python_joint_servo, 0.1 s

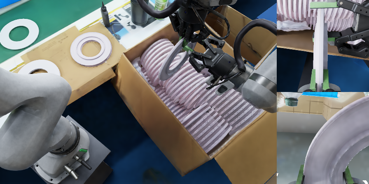R joints 6 24 17 -121 109 111 24, 520 142 256, 9 100 0, -99 9 -14, 49. L joints -72 -21 48 -126 16 111 -25, 455 145 327, 0 -1 -100, -9 -100 1, 10. Camera 35 -7 863, 33 26 -91, 62 -78 0
right.servo_j([0.112, 0.427, 0.297, -2.115, 1.906, 1.929, 0.420])
right.gripper.move(0.049)
left.servo_j([-1.260, -0.361, 0.833, -2.192, 0.282, 1.936, -0.437])
left.gripper.move(0.010)

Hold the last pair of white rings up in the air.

right.servo_j([0.112, 0.427, 0.297, -2.115, 1.906, 1.928, 0.420])
right.gripper.move(0.010)
left.gripper.move(0.034)
